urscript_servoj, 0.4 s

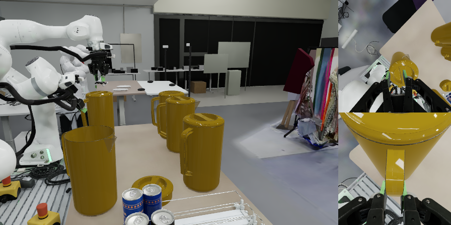R joints -47 -30 119 -108 -3 156 45, 209 308 194, 49 43 -76, 66 -75 0, 21. L joints 11 -49 -4 -136 -1 91 -41, 302 440 333, 2 4 -100, 77 -64 -1, 44. Camera 352 -964 503, 24 93 -26, 97 -25 0
servoj([-0.8283, -0.5183, 2.0701, -1.8798, -0.0452, 2.7298, 0.7874]) # right
rq_move(195) # right
servoj([0.1853, -0.8479, -0.0702, -2.3692, -0.0134, 1.5821, -0.7220]) # left
rq_move(128) # left

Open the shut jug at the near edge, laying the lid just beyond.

servoj([-1.0338, -0.6730, 2.2361, -1.5851, 0.0784, 2.6237, 0.7117]) # right
rq_move(255) # right
servoj([0.2271, -0.8755, -0.0542, -2.4343, -0.0409, 1.5954, -0.8041]) # left
rq_move(126) # left
